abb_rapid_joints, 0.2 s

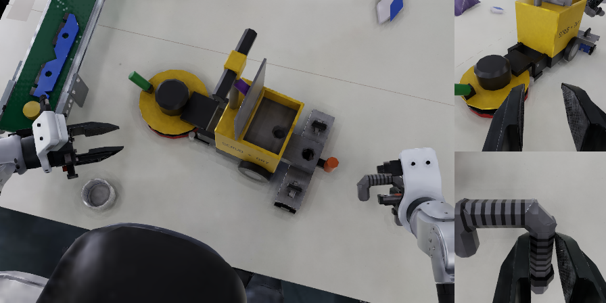R joints -19 -68 11 -7 59 63 2, 280 -281 72, 47 2 -88, 29 -95 13, 18. L joints 1 64 -15 14 -52 -24 -60, 242 185 128, 48 -84 -26, -87 -50 1, 30. Camera 83 -36 761, 27 7 -96, 24 -97 0
T_ROB_R: MoveAbsJ [-19.1,-67.8,10.9,-6.6,58.5,62.8,1.9], vmax, fine, tool0;
T_ROB_R: g_MoveTo 17.9;
T_ROB_L: MoveAbsJ [1.0,63.8,-15.5,13.9,-52.2,-23.8,-59.8], vmax, fine, tool0;
T_ROB_L: g_MoveTo 29.8;

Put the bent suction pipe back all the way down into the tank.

T_ROB_R: MoveAbsJ [-6.9,-53.8,-6.5,-30.1,66.8,56.4,-26.8], vmax, fine, tool0;
T_ROB_R: g_MoveTo 4.7;
T_ROB_L: g_MoveTo 30.2;
